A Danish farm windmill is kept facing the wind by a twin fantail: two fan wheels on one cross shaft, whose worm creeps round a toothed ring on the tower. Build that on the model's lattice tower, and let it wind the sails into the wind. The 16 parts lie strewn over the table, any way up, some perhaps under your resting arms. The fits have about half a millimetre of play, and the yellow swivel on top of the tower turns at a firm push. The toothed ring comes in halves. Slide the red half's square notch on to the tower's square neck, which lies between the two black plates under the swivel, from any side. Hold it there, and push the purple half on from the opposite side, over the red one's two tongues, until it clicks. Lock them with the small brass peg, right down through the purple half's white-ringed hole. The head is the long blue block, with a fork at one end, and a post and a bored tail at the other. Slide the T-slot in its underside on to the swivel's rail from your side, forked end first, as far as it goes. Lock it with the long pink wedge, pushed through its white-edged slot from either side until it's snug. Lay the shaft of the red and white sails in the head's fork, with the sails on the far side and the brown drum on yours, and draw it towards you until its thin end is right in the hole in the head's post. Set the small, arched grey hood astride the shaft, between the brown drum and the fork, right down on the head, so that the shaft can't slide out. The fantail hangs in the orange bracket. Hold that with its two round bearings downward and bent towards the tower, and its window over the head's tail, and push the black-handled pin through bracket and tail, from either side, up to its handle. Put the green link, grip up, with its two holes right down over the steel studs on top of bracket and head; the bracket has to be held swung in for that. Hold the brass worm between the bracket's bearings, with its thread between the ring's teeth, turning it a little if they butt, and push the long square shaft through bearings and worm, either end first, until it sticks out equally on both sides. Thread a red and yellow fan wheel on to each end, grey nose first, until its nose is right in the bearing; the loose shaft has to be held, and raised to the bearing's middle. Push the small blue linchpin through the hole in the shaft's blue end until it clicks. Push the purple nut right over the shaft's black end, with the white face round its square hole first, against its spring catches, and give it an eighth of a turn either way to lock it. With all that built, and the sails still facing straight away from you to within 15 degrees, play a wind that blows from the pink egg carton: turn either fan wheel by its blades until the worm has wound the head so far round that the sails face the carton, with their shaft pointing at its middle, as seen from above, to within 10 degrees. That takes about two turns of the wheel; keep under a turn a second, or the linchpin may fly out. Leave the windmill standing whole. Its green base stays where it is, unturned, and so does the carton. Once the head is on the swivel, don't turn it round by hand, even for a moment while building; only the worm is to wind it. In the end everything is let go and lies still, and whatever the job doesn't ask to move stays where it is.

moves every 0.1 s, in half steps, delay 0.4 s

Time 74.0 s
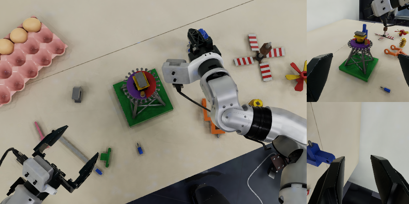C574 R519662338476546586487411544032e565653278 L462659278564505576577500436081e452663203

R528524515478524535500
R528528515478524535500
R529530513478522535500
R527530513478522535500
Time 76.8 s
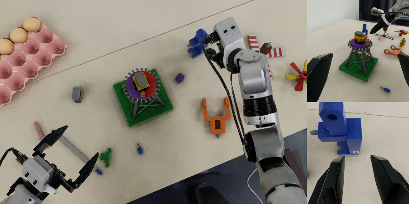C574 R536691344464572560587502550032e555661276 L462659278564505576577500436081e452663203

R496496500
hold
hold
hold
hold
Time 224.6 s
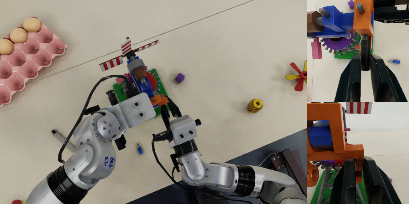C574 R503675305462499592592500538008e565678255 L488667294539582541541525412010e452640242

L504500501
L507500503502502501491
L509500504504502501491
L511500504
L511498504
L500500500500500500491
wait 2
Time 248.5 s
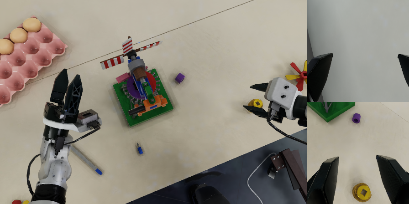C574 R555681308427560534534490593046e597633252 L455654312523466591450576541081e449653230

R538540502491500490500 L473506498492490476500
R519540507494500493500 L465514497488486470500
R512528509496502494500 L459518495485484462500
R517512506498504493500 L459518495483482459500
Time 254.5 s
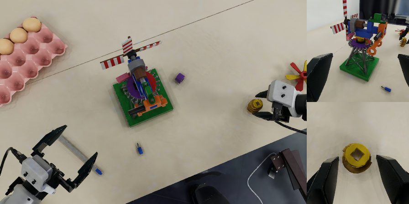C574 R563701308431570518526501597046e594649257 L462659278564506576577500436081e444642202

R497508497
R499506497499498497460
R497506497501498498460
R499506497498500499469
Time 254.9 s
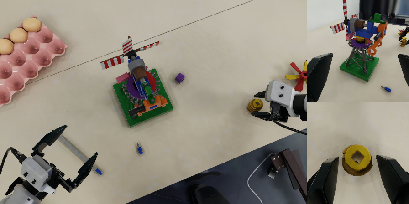C574 R562702308431570518526501597046e593650257 L462659278564506576577500436081e444642202

R499506497500500500469
R500506496498500499469
R500506496
R500506496
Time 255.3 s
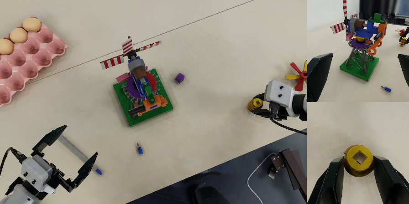C574 R562702308431571518526500597033e593650257 L462659278564506576577500436081e444642202

R500504496
R499504497
R500504496
R500504496
R500504496
R501504496
R500480496 L503518493495484496500
R500456496 L506536483490470494500
R474444494494504515490 L510544480488460493500
R445438505492508531490 L510538485491460495500
R429456501487512540490 L509540486491460496500
R432470500485512539490 L509546486488460498500
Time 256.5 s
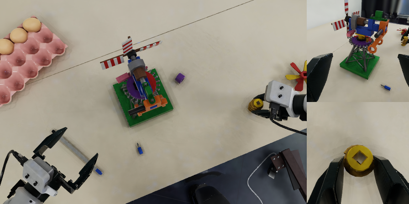C574 R563702307433572517526501597033e594649257 L462662277560508580580497440081e445641200

R428476498486512542490 L510550485486460497500
R430476497484512541490 L510554485486460497500
R432474498484512541490 L511556483484460496460
R432474498484510541490 L511558483482460497460
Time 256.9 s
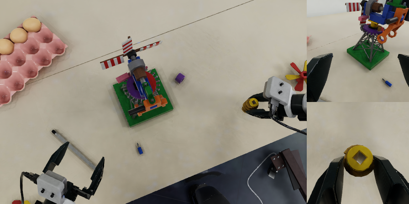C574 R555695306424563516530513595033e595647256 L462670274537513592593490464081e446639196

R433474496484510541490 L512556481481460499460
R433472496482510540490 L512556481481460499474
R436472495482510540490 L512552479481460499487
R436470493482508540490 L512550479481462499500
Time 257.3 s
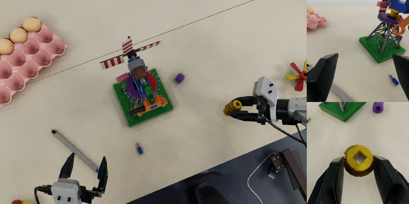C574 R544694304413546516532531589033e593652256 L463678272512520597599486491058e447644193

R436470493482508540490 L515546478480462501500
R437468491481508540490 L515544478480462501500
R436468488481506540490 L515542478482462502500
R437468486481504540490 L515540478482462502500
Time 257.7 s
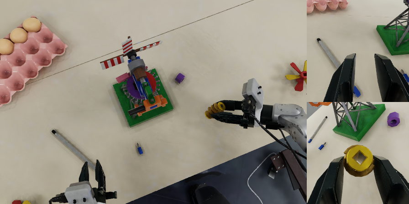C574 R533693302405527517529549582033e590659255 L463687270486530594597484520023e451654192

R439468487481504540490 L517536479481462504500
R440466488481504540490 L517534479480462503500
R442464484479504539490 L518528481481462504500
R441464482479504539490 L518522481481462504500
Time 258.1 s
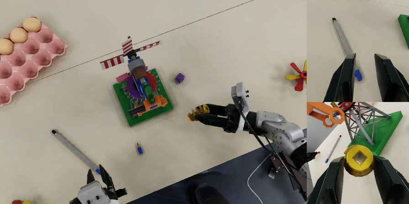C574 R522690300403509521521566573033e586665254 L463694267463540584588487546023e457664193

R443462476480504542490e459538478 L507522494485472505500
R446464473481502540490e457538473 L495524507488480504500e550530515
R468470483489502528490 L495518507492490503500e544522502
R475470488491500524490 L500506504
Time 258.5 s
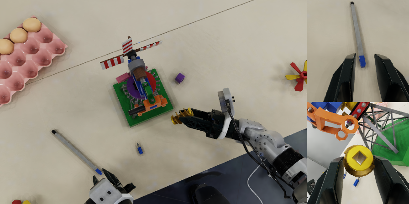C574 R512687297404491525508578562033e581672252 L465699264442547566573494568023e465674198

R474472484491500524490 L504498501
R469470482488500525490 L512498502
R478476485493500519490 L514498503e530508490
R482478495497498514490 L516498504e535510488
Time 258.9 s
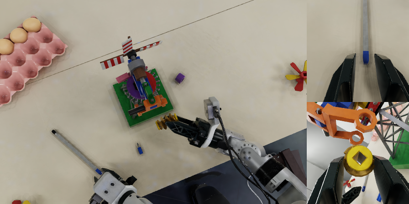C574 R504684294407476529494585552033e574678248 L463703264433551555563499578023e472679201

R485482505500498511490 L509496504
R486484510501498509490 L503494503
R486484510500498506490 L506500502
R486484508500498506490 L504500500e525504490
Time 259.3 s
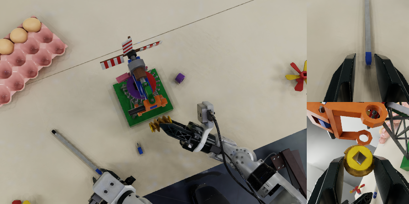C574 R500682292410469532486588546033e571680246 L463703264433551554563500577023e474679200

R484484509501498509490 Le528504489
R487486506502498507490
R491484501502498507490
R495484496502498507490
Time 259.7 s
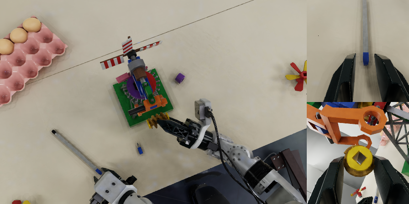C574 R498681294411468532485588545033e569680248 L464703265434550556565500576023e477680199

R495484496502498507490
R495484496502498505490
R495484496502498505490
R495484496502498505490
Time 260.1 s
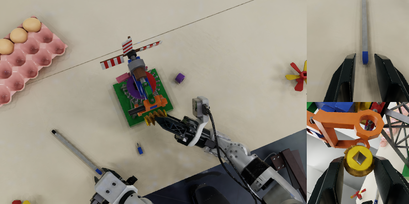C574 R497681295411468533484588545033e568680249 L464703265433550556564500577023e479680198

R495490496
R496494499
R498496499
hold
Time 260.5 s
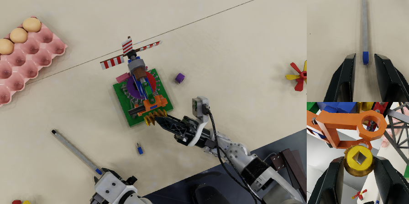C574 R497680295412466533483588545033e568680249 L464703264433550555564501577023e479680198

hold
hold
hold
L493508508
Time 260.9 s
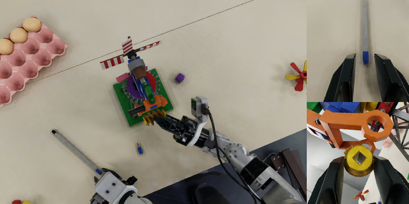C574 R497679295412465532482587545033e567680249 L464703264433550555564500577023e479680198

L486512514
L483516517
L487512512501500498500
L490512509
L490510509
L489510511
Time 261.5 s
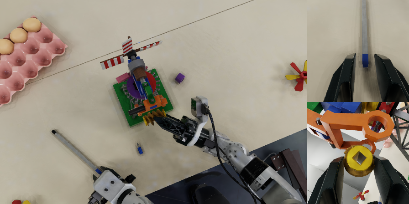C574 R497679295412465532482587545033e567680249 L463703266433549556564501577023e479680199

L490510509
L491508507
L493506506
L494504504
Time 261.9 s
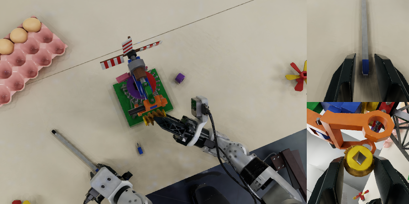C574 R497679295412465532482587545033e567680249 L461705268433549556564500576023e478681200

L494504504
L497502503
L497502503
L497502501500500500478
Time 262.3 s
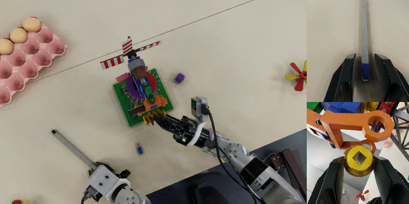C574 R497679295412465532482587545033e567680249 L460706269434550556564500576023e478681201

L497502501500500500478
L497500501500500500491
L499500502500500500493
L500500500500500500493
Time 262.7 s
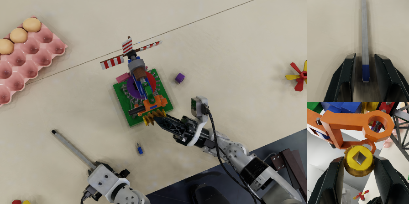C574 R497679295412465532482587545033e567680249 L459707269434550556564500577016e478681201

L498500499500500500493
hold
hold
hold
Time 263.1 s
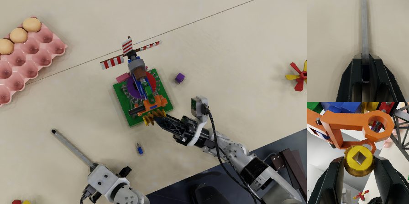C574 R497679295412465532482587545033e567680249 L459707269434550556564500576008e477681202

hold
L500474500
L500448500
L502438494500512511493
L504444489503524520493
L505464487505532527493
L509474493506534528493
L507478498508534529493
L504478501508534529493
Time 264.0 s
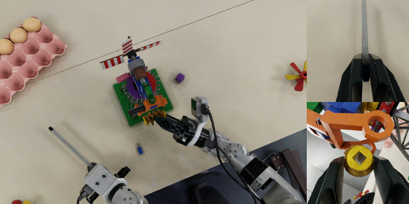C574 R497679295412465532482587545033e567680249 L459698268435547560569503573008e474679200

L503480503508534529493
L502482505508534529493
L500484504508534531493
L498484506508534531493
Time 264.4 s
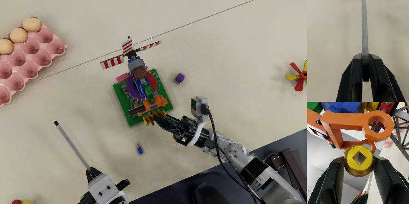C574 R497679295412465532482587545033e567680249 L459696266441536572580513559008e469675194

L498484506508534531493
L498484506508534531493
L497486507508534531493
L497486507508534531493
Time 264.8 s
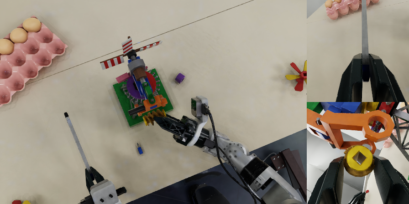C574 R497679295412465532482587545033e567680249 L459693267453524585587526541008e463669191

L497486507506534530493
L496484509508534531493
L496484511507534533493
L493484512507532533493
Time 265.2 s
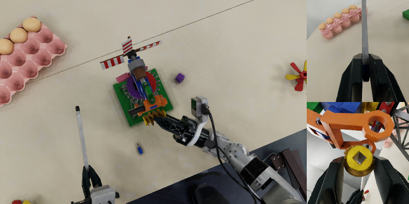C574 R497679295412465532482587545033e567680249 L458691268470513595588542522008e458663190

L491484512507532533493
L491484512508534531493
L491484514507534533493
L489484513507534533493
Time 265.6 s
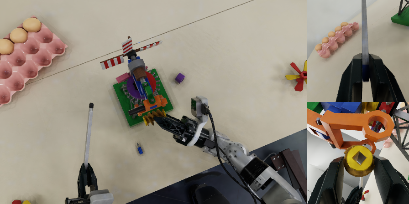C574 R497679295412465532482587545033e567680249 L458689269489506599582557506008e454659191

L489486513507532533493
L486486514505532532493
L486488514505532532493
L486488514505532532493
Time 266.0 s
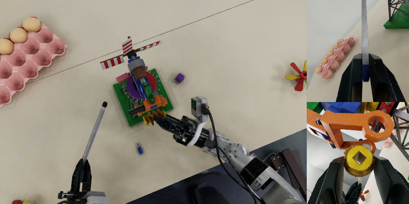C574 R497679295412465532482587545033e567680249 L458687272507502600572569494008e451657194

L486490514505532532493
L484490515503532531493
L480492518503532531493
L482494519503530531493
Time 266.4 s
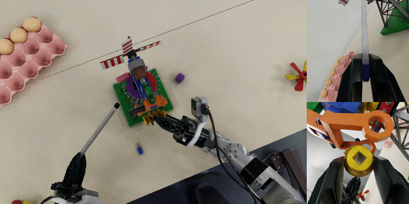C574 R497679295412465532482587545033e567680249 L457684275527501596556581483008e449655199

L482496519503526527493
L481498516502522522493
L482498514500516517493
L482502508497510514493
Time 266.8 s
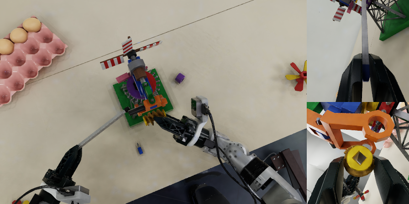C574 R497679295412465532482587545033e567680249 L456682279547505588535591477008e447655207

L489500506498506510493
L496498511502506507493
L499494515503506508493
L498494516503506508493
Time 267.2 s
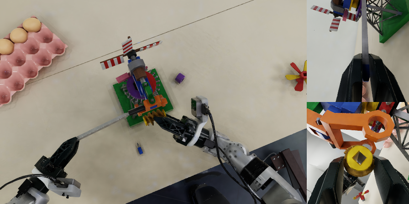C574 R497679295412465532482587545033e567680249 L454681282559510580518595475008e447655218

L496494511
L493496506
L492494503
L494492504
